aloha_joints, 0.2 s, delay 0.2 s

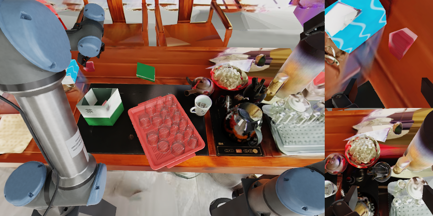R joints -73 -55 -111 -76 82 15, 380 -444 422, 48 1 -88, -1 -100 -1, 87. L joints -86 -111 -105 -44 112 -52, 614 389 113, 15 39 -91, 84 -53 -9, 87. Camera -113 -4 753, 57 2 -82, 3 -100 -1
[-1.502, -1.935, -1.828, -0.767, 1.958, -0.901, 0.99, -1.268, -0.955, -1.942, -1.327, 1.437, 0.268, 0.99]

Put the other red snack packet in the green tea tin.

[-1.503, -2.119, -1.681, -0.696, 2.044, -1.105, 1.00, -1.268, -0.955, -1.942, -1.327, 1.437, 0.268, 0.99]
